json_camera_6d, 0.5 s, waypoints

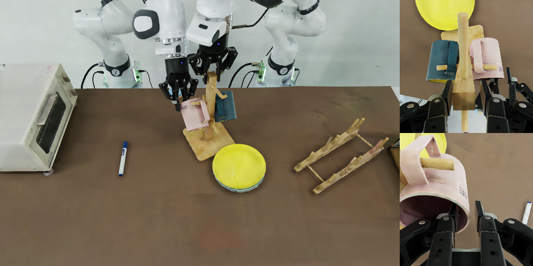R -61 -88 939, 9 96 27, -88 20 -43, 24. L 34 -161 820, -1 60 80, -96 22 -17, 36. Camera 892, 1 -59 -81
{"right": {"position": [-0.061, -0.088, 0.939], "rotation": [0.465, 0.193, -0.864, -0.880, 0.204, -0.428], "gripper": 0.024}, "left": {"position": [0.034, -0.161, 0.820], "rotation": [0.273, 0.773, -0.573, -0.962, 0.216, -0.167], "gripper": 0.036}}

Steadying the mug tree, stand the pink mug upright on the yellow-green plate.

{"right": {"position": [-0.063, -0.089, 0.938], "rotation": [0.463, 0.191, -0.866, -0.881, 0.205, -0.426], "gripper": 0.000}, "left": {"position": [0.036, -0.165, 0.819], "rotation": [0.273, 0.778, -0.566, -0.962, 0.213, -0.173], "gripper": 0.000}}
